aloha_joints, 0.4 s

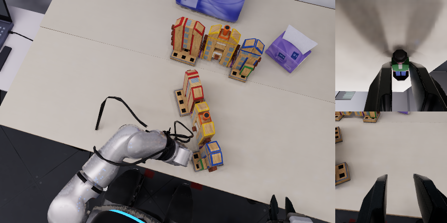R joints 27 -44 -49 -31 47 45 36, 236 -302 143, 87 24 -43, 25 -97 -2, 30. L joints -99 3 -122 19 -95 79 -14, 220 114 17, -9 56 -82, -99 -16 0, 19. Camera 137 -22 857, 26 12 -96, 43 -90 0
[-1.736, 0.055, -2.137, 0.325, -1.665, 1.380, -0.247, 0.23, 0.477, -0.770, -0.850, -0.537, 0.825, 0.788, 0.628, 0.36]

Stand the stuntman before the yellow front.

[-1.811, 0.105, -2.100, 0.246, -1.723, 1.406, -0.229, 0.00, 0.477, -0.770, -0.850, -0.537, 0.825, 0.788, 0.628, 0.38]
